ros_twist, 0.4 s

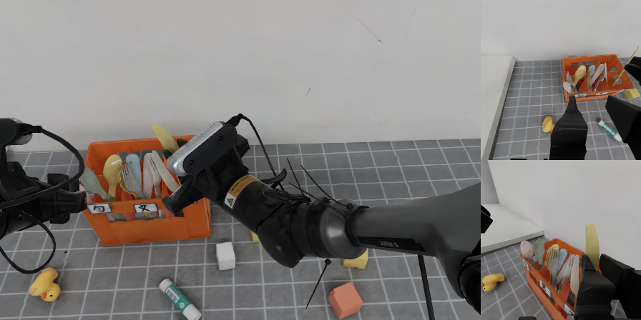R 422 138 190, 69 71 -16, 72 -69 7, 20. L 326 274 233, 73 -5 -68, -7 -100 0, 45. Camera 26 31 621, 66 2 -75, 0 -100 -3

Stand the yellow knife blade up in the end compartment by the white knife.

right_twist: {linear: {x: -0.004, y: -0.005, z: -0.041}, angular: {x: 0.00, y: 0.00, z: 0.00}}
right_gripper: {position: 0.000}
left_twist: {linear: {x: 0.000, y: 0.000, z: 0.000}, angular: {x: 0.00, y: 0.00, z: 0.00}}
left_gripper: {position: 0.045}
